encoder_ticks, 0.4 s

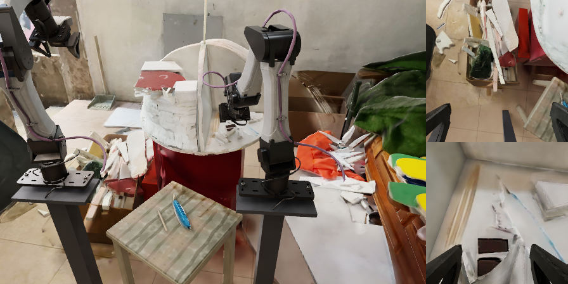R joints 21 103 39 23 10 6, 404 -186 637, 76 11 -64, 17 -99 3, 60. L joints 14 75 92 -78 5 11, 281 363 900, 48 3 -87, 2 -100 -2, 90. Camera -647 -187 1158, 85 6 -52, 7 -100 0
2291,3219,2490,2314,2163,2115,60,2204,2902,3090,1161,2106,2177,90

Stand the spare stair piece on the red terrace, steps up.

2291,3236,2498,2330,2156,2109,61,2204,2902,3090,1161,2106,2177,90
